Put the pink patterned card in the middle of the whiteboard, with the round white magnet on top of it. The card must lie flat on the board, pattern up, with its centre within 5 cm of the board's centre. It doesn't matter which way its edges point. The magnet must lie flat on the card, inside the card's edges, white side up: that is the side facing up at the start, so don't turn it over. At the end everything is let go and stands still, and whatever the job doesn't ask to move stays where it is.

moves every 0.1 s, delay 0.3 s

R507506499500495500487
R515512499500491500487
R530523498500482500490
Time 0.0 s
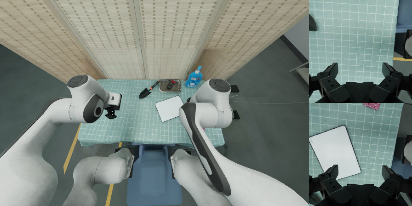C567 R553646296502600499501499400085e551560178 L430644301501600499497499400085e425560183

R543535497500475500500
R555546496500468501500
R560552495500464501500
R563555495500462501500
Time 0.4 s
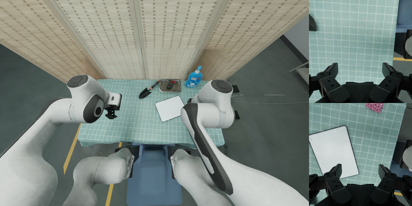C567 R559649295502600499515499401072e553560179 L430644301501600499497499400085e425560183

R564555495500461501500
R561552495500462500500
R559550496500464500500
R548542497500470499500
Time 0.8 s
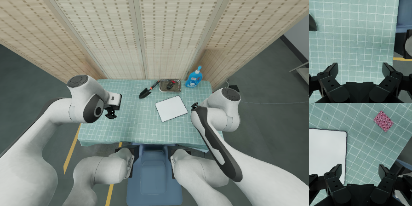C567 R576663293500600500549500413072e557558183 L430644301501600499497499400085e425560183

R540535497500476499500
R525523498500484499500
R515514500500491498500
R509507501500495498500
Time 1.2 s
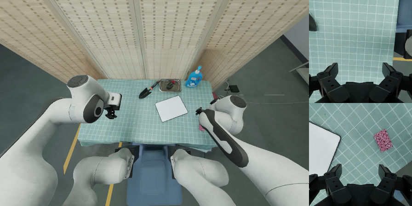C567 R591675292499600500573501432072e561556191 L430644301501600499497499400085e425560183

R507503502501497498500
R506503502501497498500
R506503502
R506503501
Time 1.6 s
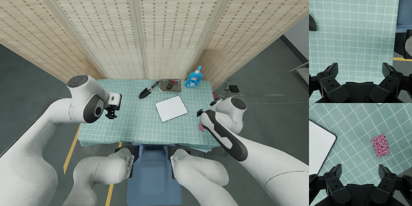C567 R593678291499600499577501437072e561555194 L430644301501600499497499400085e425560183

R505503501
R505503501
R505503501
R505503501
R505503501
R505503500
R504503499
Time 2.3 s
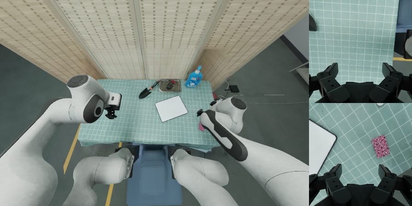C567 R593678292499600500578501437072e561555195 L430644301501600499497499400085e425560183

R503503499
R502502499
R502501499
R502501499
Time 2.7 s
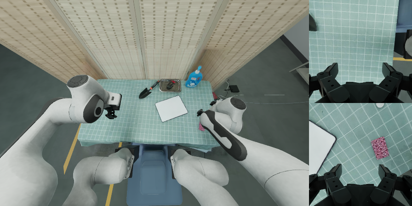C567 R594678292500600500579500438072e562555195 L430644301501600499497499400085e425560183

R502501499
R502501499
R502501499
R502501499
R502501499
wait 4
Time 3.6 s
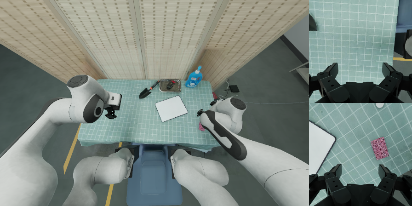C567 R594678292500600500579500438072e562555196 L430644301501600499497499400085e425560183

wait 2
R506506496500497500500
R514512492500495500500
R527526485500489501500
R536538480499485501500
R540552477499482500500
R539561478498480500500
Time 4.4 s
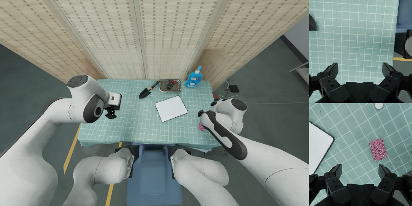C567 R598681291500600501582500442072e563554198 L430644301501600499497499400085e425560183

R530563483498481499500
R520563490497482499500
R510555497497486499500
R506549501496489497500
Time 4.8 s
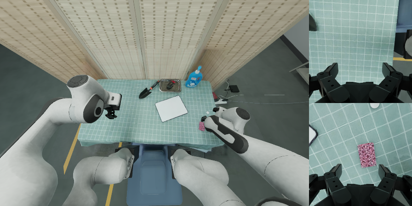C567 R610695283499600503591502459072e565554210 L430644301501600499497499400085e425560183

R504537502496493496500
R503528504496495497500
R501516507497497498500
R500508507
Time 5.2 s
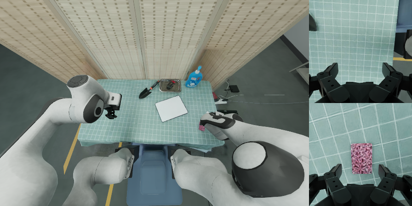C567 R612709281498600502595502469072e565555232 L430644301501600499497499400085e425560183

R500502508
R498500507
R497499508
R496499508
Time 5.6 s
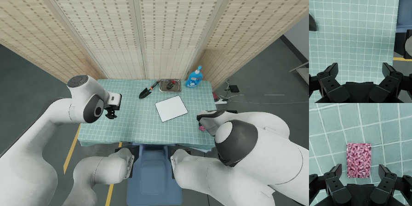C567 R613714280501600498596498473072e562558243 L430644301501600499497499400085e425560183

R495499508
R495500508
R495500508
R495500508
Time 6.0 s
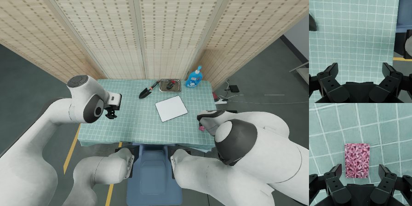C567 R614713280501600498596498473072e562558243 L430644301501600499497499400085e425560183

R495500508
R495500508
R496500506
R497500504
R498500501
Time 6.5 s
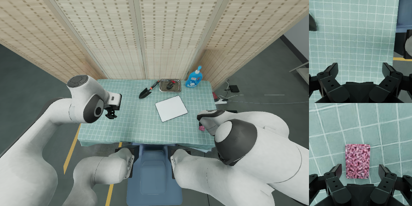C567 R613713281501600499596499472072e562558244 L430644301501600499497499400085e425560183

hold
hold
R499507499
R499513499
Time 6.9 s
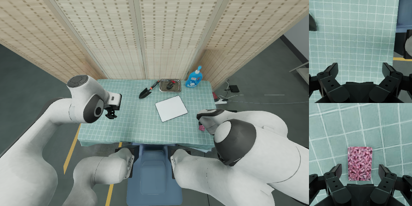C567 R613713282501600500596499472072e562558244 L430644301501600499497499400085e425560183

R500518499
R502519499
R503517499
R504513500
R504508501
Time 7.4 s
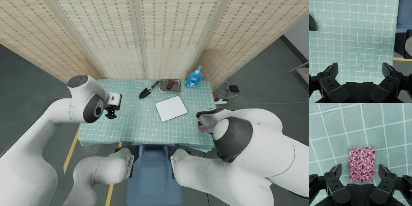C567 R611717282499600500596501472072e563560247 L430644301501600499497499400085e425560183

R504504502
R503501502
R503500502
R502499502
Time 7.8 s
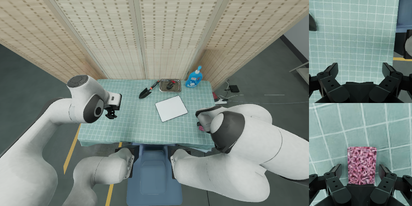C567 R612720282499600499596500472072e564562252 L430644301501600499497499400085e425560183

R502499501
R502499501
R502500501
R502500501
R502499501
R502499501
R502499501
R502499501
R502500501501500499460
R502500501501500499460
R501500501500500500460
R501500500500500500460
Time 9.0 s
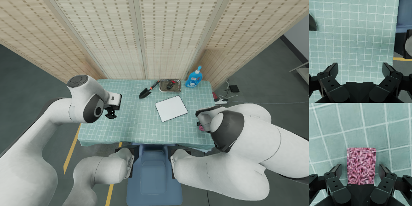C567 R612720282500600499596500472069e564562252 L430644301501600499497499400085e425560183

R500500500500500500460
R500500500500500500460
R500500500500500500460
hold
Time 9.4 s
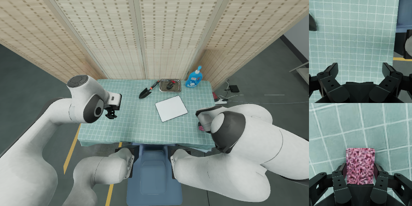C567 R612720282500600500596500472051e564562252 L430644301501600499497499400085e425560183

R500490500
R500480500
R489464507
R473450514
R445450526502502504490
